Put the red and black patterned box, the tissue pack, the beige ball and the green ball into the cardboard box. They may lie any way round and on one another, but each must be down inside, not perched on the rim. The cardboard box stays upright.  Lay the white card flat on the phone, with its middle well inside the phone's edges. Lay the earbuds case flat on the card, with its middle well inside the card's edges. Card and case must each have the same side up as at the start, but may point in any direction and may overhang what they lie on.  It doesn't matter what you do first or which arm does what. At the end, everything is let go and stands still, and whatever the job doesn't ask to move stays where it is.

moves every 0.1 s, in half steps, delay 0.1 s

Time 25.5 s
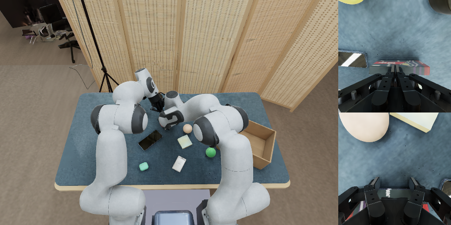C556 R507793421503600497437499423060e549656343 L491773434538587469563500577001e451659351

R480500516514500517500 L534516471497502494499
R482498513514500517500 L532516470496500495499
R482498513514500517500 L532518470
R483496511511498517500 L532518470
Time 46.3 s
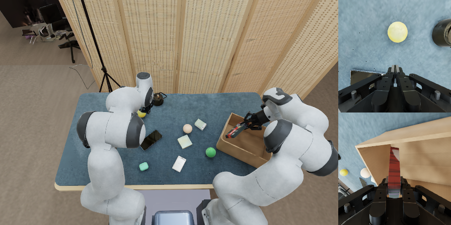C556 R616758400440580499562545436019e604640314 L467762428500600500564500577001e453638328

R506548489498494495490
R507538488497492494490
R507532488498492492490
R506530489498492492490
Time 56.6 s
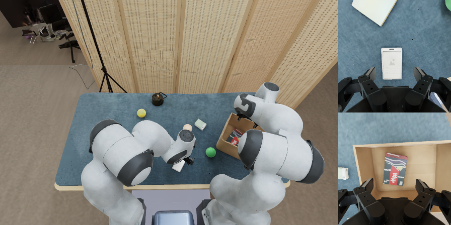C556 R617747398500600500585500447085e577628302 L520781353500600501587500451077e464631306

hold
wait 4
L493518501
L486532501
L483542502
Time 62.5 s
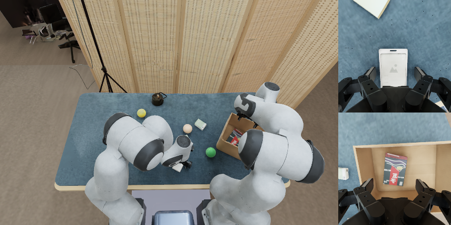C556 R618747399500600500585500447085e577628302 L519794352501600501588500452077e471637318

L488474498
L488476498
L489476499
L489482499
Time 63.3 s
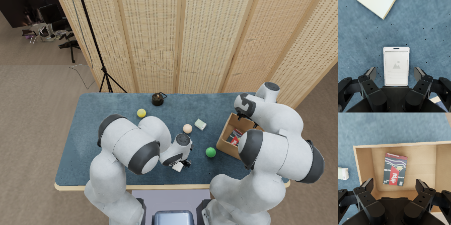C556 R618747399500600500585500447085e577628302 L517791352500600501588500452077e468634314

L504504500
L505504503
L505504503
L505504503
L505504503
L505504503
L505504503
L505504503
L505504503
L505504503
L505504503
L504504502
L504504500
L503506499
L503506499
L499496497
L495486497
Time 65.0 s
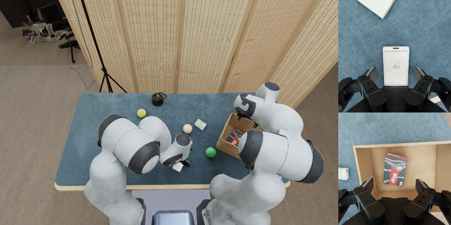C556 R618747399500600500585500447085e577628302 L517791352500600501588500452077e468635314

L495488497
L495490497
L494494499
L496496500
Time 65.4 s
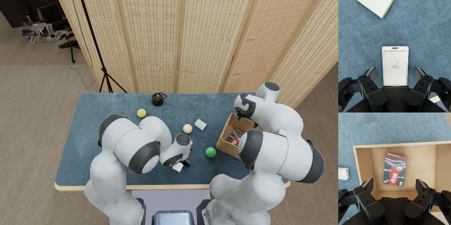C556 R618747399500600500585500447085e577628302 L517791352501600500588500452077e469635315

L496500500
L497502501
L497506501
L499508502
L498508504
L498506504
L498502504
L498500504
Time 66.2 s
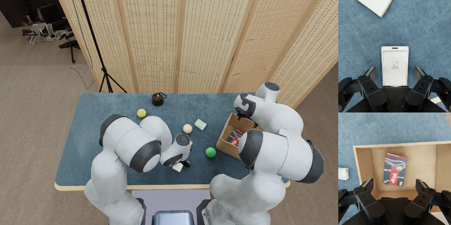C556 R618747399500600500585500447085e577628302 L518792352501600500588499452077e469635316

L498498504
L498498504
hold
hold
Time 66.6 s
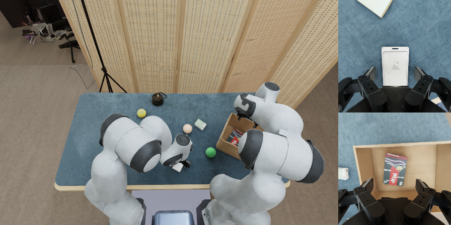C556 R618747399500600500585500447085e577628302 L517792352501600500588500452077e469635316

hold
hold
L496494498
L495490497
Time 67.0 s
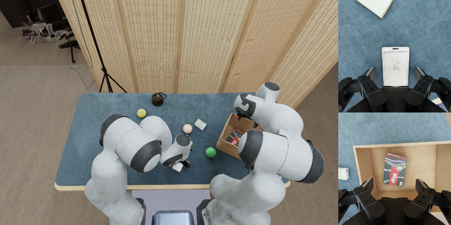C556 R618747399500600500585500447085e577628302 L517792352500600501588500452077e469635316

L496492498
L496496498
L498500499
L500504500
L500504500
L498504499
L498504499
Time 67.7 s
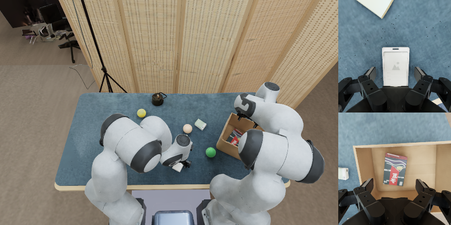C556 R618747399500600500585500447085e577628302 L517792352500600501588500452077e470635316

L498504499
L498504499
L499504497
L499504497
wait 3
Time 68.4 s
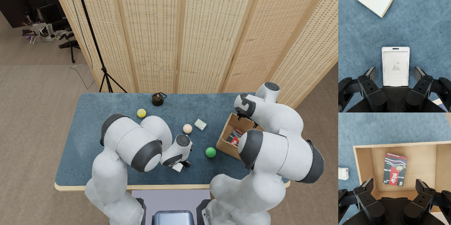C556 R618747399500600500585500447085e577628302 L517793352500600501588500452077e470636316

hold
hold
L498494499
L496488498
L496492498
L498494499
L500498500
L499502502
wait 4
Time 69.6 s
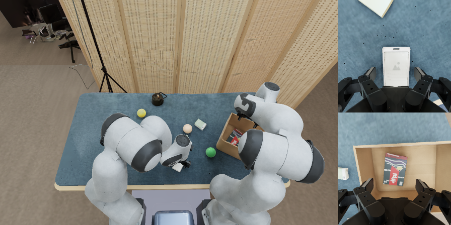C556 R618747399500600500585500447085e577628302 L517793352500600501588500452077e470636316

hold
L503500499500498500460
L503500499500498500460
L502500501500500500460
L500500500500500500460
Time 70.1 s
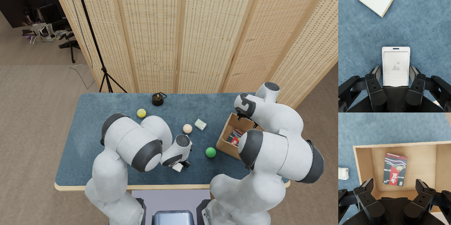C556 R618747399500600500585500447085e577628302 L517793352500600501588500452056e470636316

L498496499497500501460
L498496499497500501460
L498496499497500501460
L498496499
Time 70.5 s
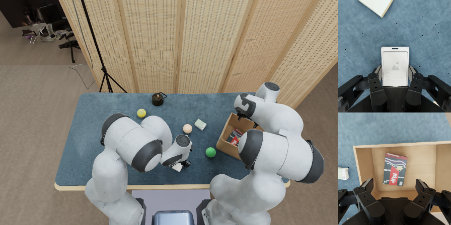C556 R618747399500600500585500447085e577628302 L517793352500600501588500452052e470636316

L498496499
L497496501
L497496501
L496496503
L496496503
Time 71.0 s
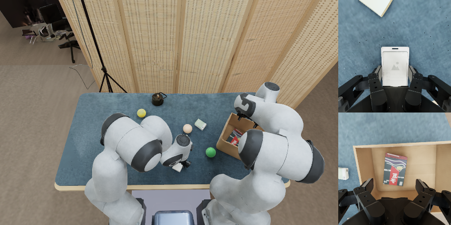C556 R618747399500600500585500447085e577628302 L517793352500600500588500453052e470636316

hold
hold
hold
hold
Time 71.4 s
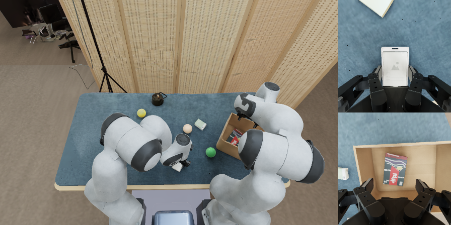C556 R618747399500600500585500447085e577628302 L517793352500600499588500453052e469636316

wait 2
L500480500
L500462500
L481446515
L462434532
L437442550
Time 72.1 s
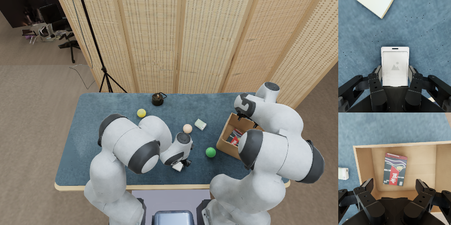C556 R618747399500600500585500447085e577628302 L517790353500600498588499452052e467634314

L421456557
L414470554
L414482549
L414488549
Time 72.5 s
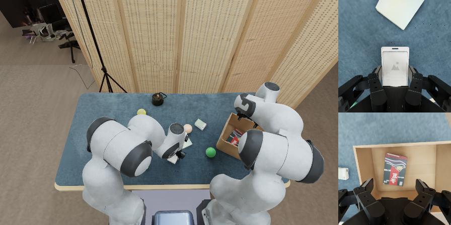C556 R618747399500600500585500447085e577628302 L508783363500600499588499452052e462631311

L416490550
L415490552
L416490555
L420490555
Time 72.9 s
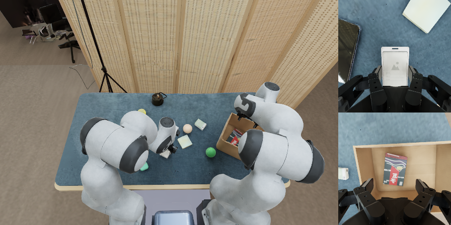C556 R618747399500600500585500447085e577628302 L496783371500600499588499452052e458631312

L423490558
L425492562
L427494563
L430502562
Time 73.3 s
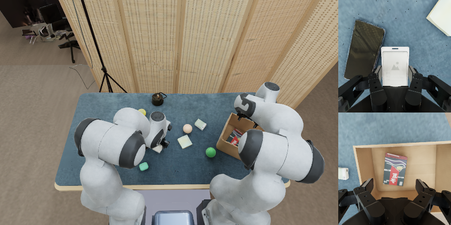C556 R618747399500600500585500447085e577628302 L485782379500600499588500452052e455631313

L435510558
L445518552
L456524544
L470526534
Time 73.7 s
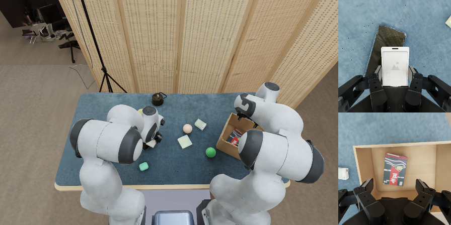C556 R618747399500600500585500447085e577628302 L475780387500600500588500452052e452631315

L481534526
L488538518
L491540516
L491540516
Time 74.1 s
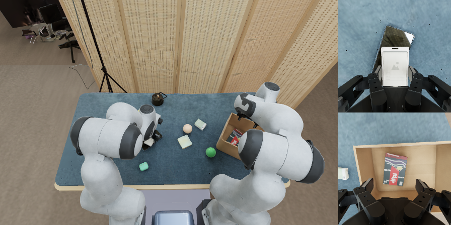C556 R618747399500600500585500447085e577628302 L472782389500600499588500452052e452633318

L490540518
L490538519
L490538519
L492534519
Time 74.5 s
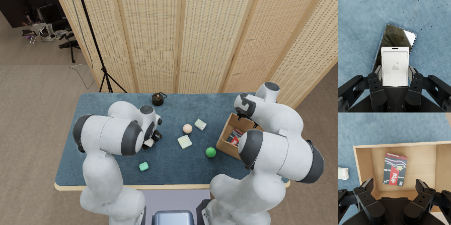C556 R618747399500600500585500447085e577628302 L471785389500600498588499453052e452634321

L493528517
L493524517
L493520517
L494518515
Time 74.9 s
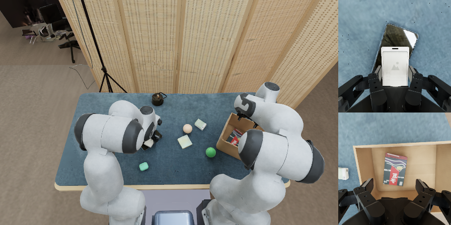C556 R618747399500600500585500447085e577628302 L471787390500600498588499453052e452635323

L494518515
L493516512
L496512507
L500508504
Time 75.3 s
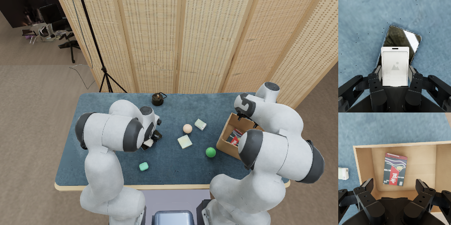C556 R618747399500600500585500447085e577628302 L470789391501600499588499453052e452636325

hold
L504496500
L503494499
L502494496
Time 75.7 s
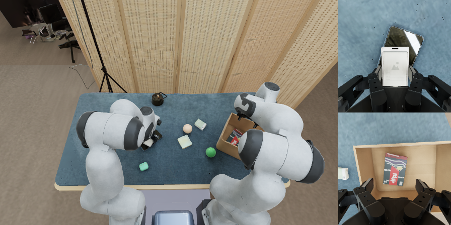C556 R618747399500600500585500447085e577628302 L470790392500600500588500452052e453637326

L502496496
L499496497
L499496497
L499496497
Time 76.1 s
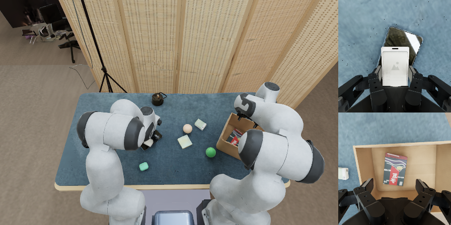C556 R618747399500600500585500447085e577628302 L471790392500600500588500452052e453637326

L499496497
L499496497
L499496497
L499496497
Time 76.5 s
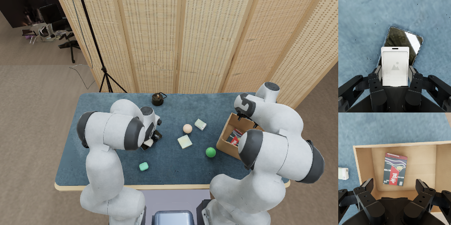C556 R618747399500600500585500447085e577628302 L471790392500600500588500452052e453637326

L499496497
L499496497
L499496497
L499496497
L499496497
R472502489500502500482 L499496497500500500526
R442506480500506500482 L500496496500500500526
R427506476500508500484 L498498495499500502526
R411506472501510498500 L498498495499500502519
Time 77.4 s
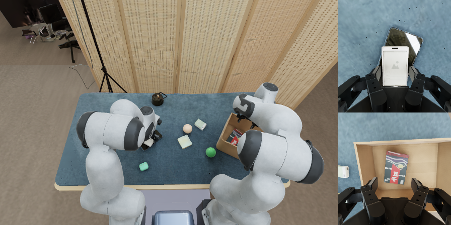C556 R614748397500600499585500447067e576628301 L471789392500600500588500452065e453637326

R406506472504514497500 L498498495497500501506
R403506473504516497500 L498496495
R429504480506514497500 L499496497
R429504480506514497500 L496474498
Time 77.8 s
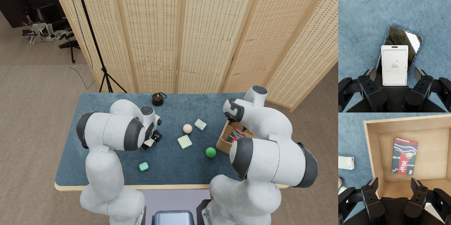C556 R601749392500600497583499445067e569627296 L470789392499600499588500452078e453636325

R426506481505516498500 L494454499
R416508479505516498500 L491434500
R430506487505514498500 L491442500
R426504485506514497500 L470446497
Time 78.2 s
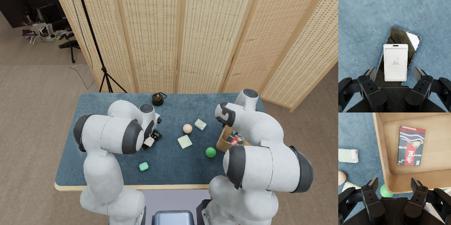C556 R590750388500600497581499441067e564626292 L470784392498600499588501452078e452634321

R423504483505514498500 L448452495
R413506480505516498500 L426456494
R430504487507514499500 L437466495
R426504485508514498500 L431468497
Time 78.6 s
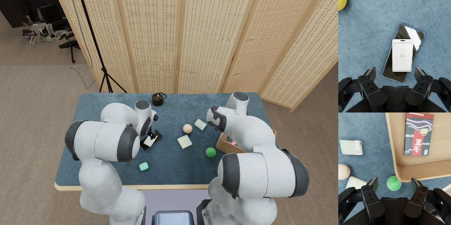C556 R579751384500600497578498438067e560626287 L463776392497600499588502453078e450631313

R423504483508514498500 L431470497
R413504480505516498500 L422468497501502494500
R428502486505514498500 L437476498501502494500
R425502487505514498500 L434476496501502494500
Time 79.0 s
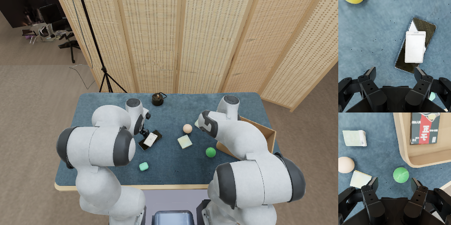C556 R568753381500600497576498435067e556627283 L452772391498600499588502453078e447629308

R422502485507514499500 L431474497
R412504482507516499500 L422472497
R427502488507512499500 L437478498
R424502486507512499500 L435478499
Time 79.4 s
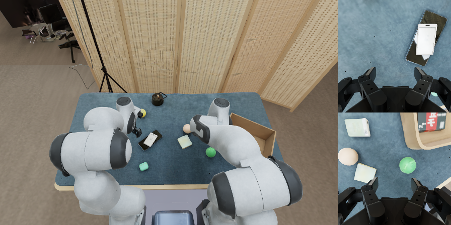C556 R557754377501600497573497432067e554627279 L442768391498600499588502453078e445628304

R420502484507514499500 L432476500
R409504483506516501500 L421474498
R425502487506514501500 L436478501
R422502485506512501500 L441480504
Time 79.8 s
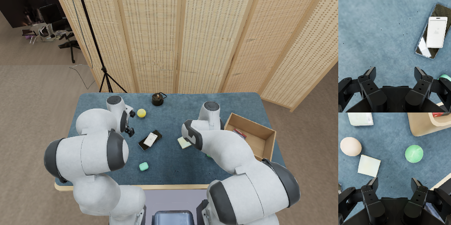C556 R546755373501600497570497429067e552628276 L431765390498600499588501453078e443627301

R419502486506514501500 L446480507
R408504482506516501500 L443480508
R423502488506512501500 L453484511
R419502486506512501500 L468488512
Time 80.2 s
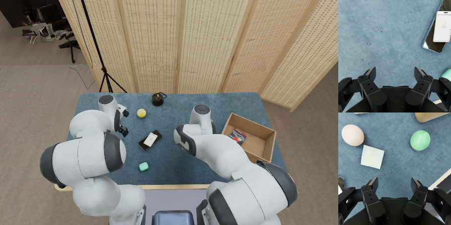C556 R535756369501600497567497426067e551629274 L424762389499600500589501454078e442627299

R415502486506514501500 L482492513
R402502483505516503500 L491494513
R414500490505512503500 L493496512
R408498489504512505500 L492496514
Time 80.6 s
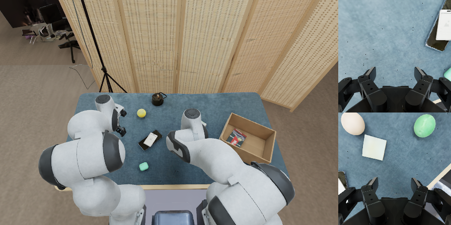C556 R526758365503600498564496423067e550629272 L421762389499600500589501454078e441627299

R401500490503514506500 L493496512
R390502486503514506500 L497500510
R403502491502512508500 L499504506
R396504487501512510500 L503506504
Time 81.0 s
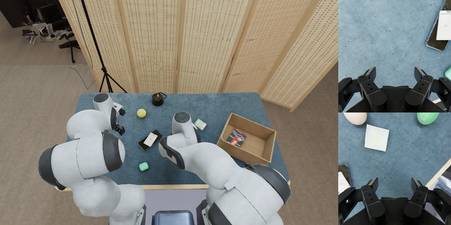C556 R516758362505600500561497421067e549630271 L420760390500600500588500452078e441627299

R390506486500514509500 L504508502
R380510483499514511500 L501508503
R396508487497512510500 L501508503
R395508488497510510500 L499508502
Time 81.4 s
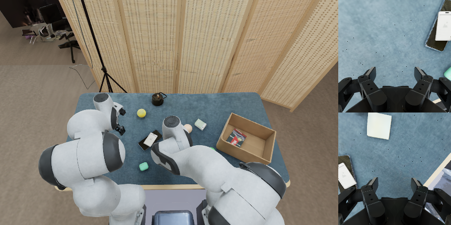C556 R504759358504600501557498418067e548630272 L421760390500600500588500452078e441627299

R396508491498512508500 L498506504
R386508488498514508500 L498504504
R400506491498510508500 L498502504
R395508488497510510500
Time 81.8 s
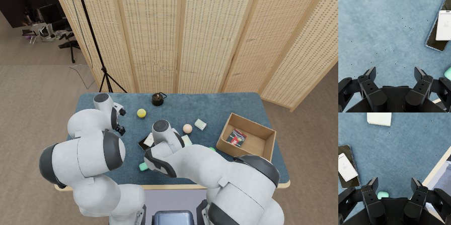C556 R494761354505600501553498415067e547629277 L421761390500600499588499452078e441627300

R405510491497510510500
R406506492495510513500e516498593
R390504486492512519500e481506549
R405492494494510519500e468510512
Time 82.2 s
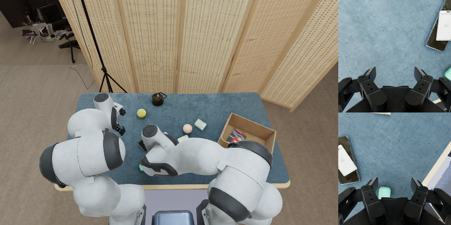C556 R485765351508600501551497414067e547629286 L421761390500600499588499452078e441627300

R403502495500512513500e429524471
R405514494504510509500
R411522500507508504500
R420524505511506501500
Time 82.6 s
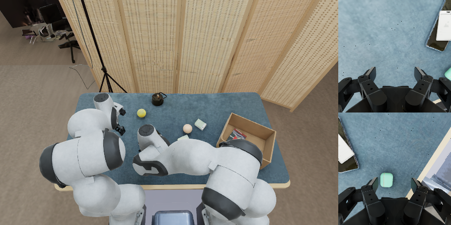C556 R475767347501600495545495411067e541631286 L421761390500600499588499452078e441627300

R436514513511502501500
R446510516508502502500
R451506519506502506500
R454504518504502509500
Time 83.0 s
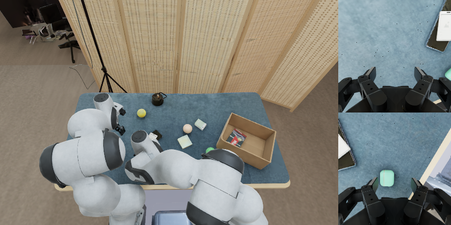C556 R470773345505600498543496410067e531636281 L420761390500600500588500452078e441627300

R455502516504502509500
R455492516504500509500
R455486516504500509500
R453480515506500510500
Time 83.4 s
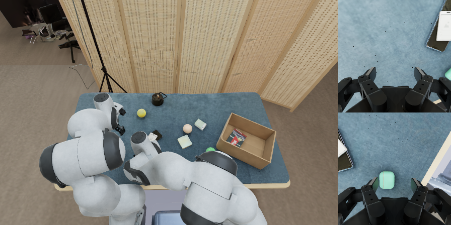C556 R470776345505600497542495409067e527638280 L420761390500600500588500452078e441627300

R453478515505500512500
R454478514505500512500
R454478514506498510500
R462480511504498509500
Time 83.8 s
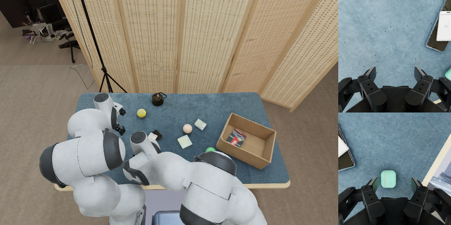C556 R468776346504600498542497409067e527638280 L420761390500600500588500452078e441627300

R476486507
R489494503
hold
R503502499
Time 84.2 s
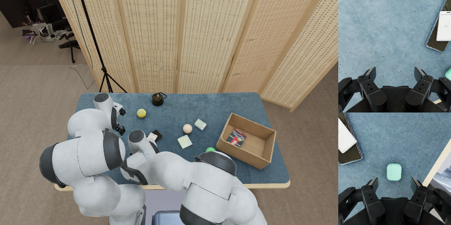C556 R464774348500600500543500410067e527638280 L420761390500600500588500452078e441627300

R504502500
R504502500
R503502499
R504502497
R504502497
R504502497
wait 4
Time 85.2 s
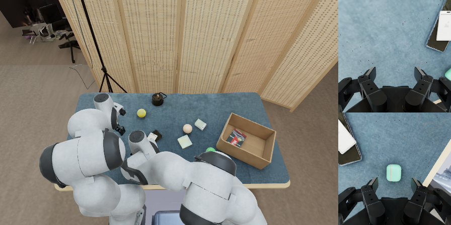C556 R465774348501600500543500410067e526638281 L421761390500600500588500452078e441627300

hold
R504502502494500511500
R509506505490502519500
R514508508488502523500
R519504508486502526500
R514496503485500528500
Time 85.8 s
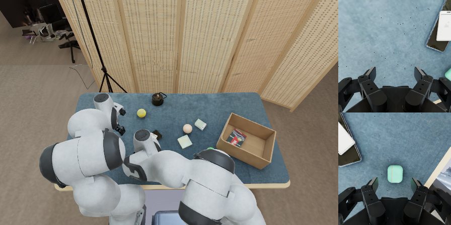C556 R466777349493600497542500409067e526638283 L421761390500600500588500452078e441627300

R510490499484500530500
R506486494486500526500
R500482491490500519500
R495482488492500511500
